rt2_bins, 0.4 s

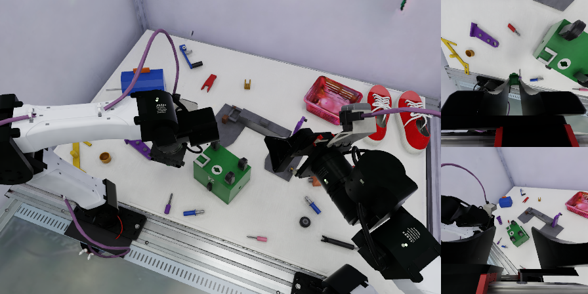R 192 -89 323, 74 67 -8, 59 -71 -38, 88. L 153 173 150, 40 23 -89, 12 -97 -19, 21. Camera -153 -67 800, 50 17 -85, 33 -94 1

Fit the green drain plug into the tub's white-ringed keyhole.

0 128 128 128 128 128 128 0 140 98 133 118 155 101 255
